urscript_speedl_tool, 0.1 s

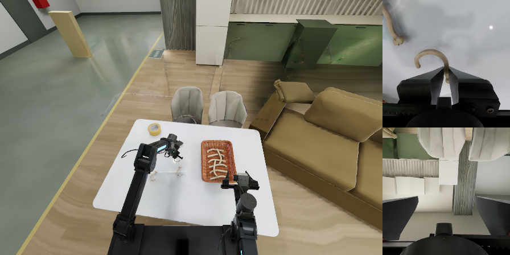R 221 730 334, 8 13 99, -100 3 8, 86. L -134 1012 600, 17 97 18, -78 2 63, 7. Camera 1052, -1 75 66, 100 1 0

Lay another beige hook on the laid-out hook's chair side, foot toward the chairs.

speedl(in_tool([0.000, 0.000, 0.000, 0.00, 0.00, 0.00]), a=5) # right
rq_move(0) # right
speedl(in_tool([-0.010, -0.034, 0.014, -0.03, 0.00, -0.03]), a=5) # left
rq_move(255) # left
